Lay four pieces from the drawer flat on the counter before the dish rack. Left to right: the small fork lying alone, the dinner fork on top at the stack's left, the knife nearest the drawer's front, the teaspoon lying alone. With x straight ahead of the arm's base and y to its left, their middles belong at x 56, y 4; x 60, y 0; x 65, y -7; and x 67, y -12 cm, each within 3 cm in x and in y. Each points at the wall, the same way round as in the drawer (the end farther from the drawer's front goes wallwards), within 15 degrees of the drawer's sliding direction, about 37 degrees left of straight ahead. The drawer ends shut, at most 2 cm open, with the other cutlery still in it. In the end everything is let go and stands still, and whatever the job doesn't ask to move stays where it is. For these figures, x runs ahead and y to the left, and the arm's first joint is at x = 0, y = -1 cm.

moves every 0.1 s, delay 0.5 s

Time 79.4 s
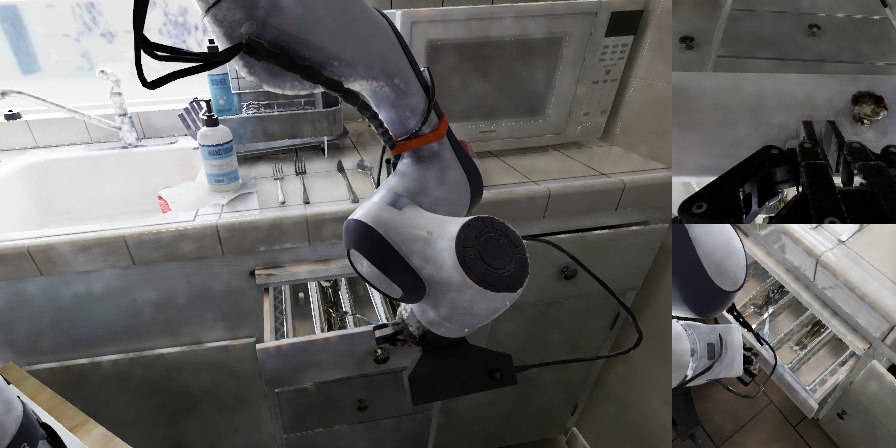C530 R522623364491585552401500484014e456475326

R494499535
R494499539
R495499530
R497500520
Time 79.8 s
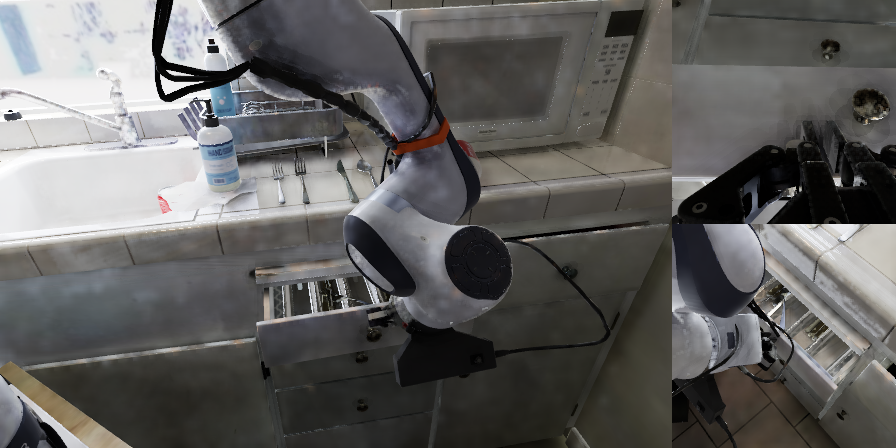C530 R520623375490580559401500484014e457477328

R499501511
R499501511
R499501510
R499500508
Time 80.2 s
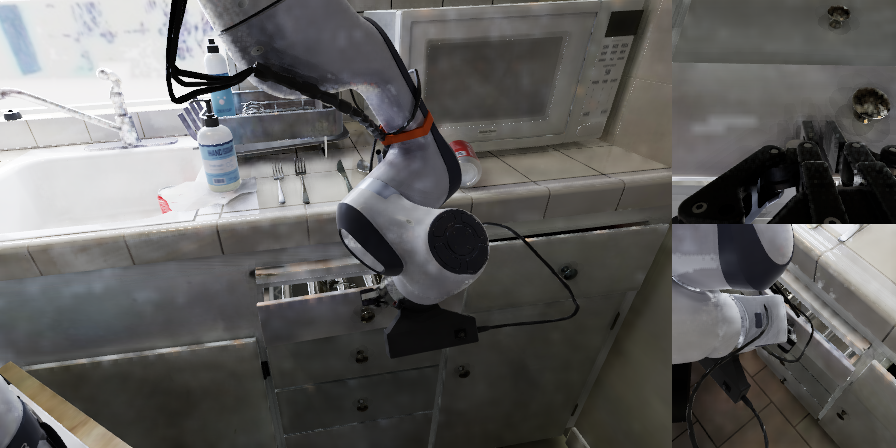C530 R518622387490579560401500484014e457478331

R502498489
R505495472
R503495473
R503484469501499500540
